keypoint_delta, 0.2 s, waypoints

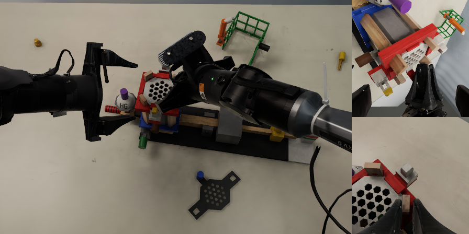R 13 536 350, -40 72 57, 80 -3 60, 14. L -82 502 301, 74 57 37, 5 -59 80, 89. Camera 705, 1 90 44, 100 -1 0

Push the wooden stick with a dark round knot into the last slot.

R500500500502499502495499497 L500499501502498502501503495
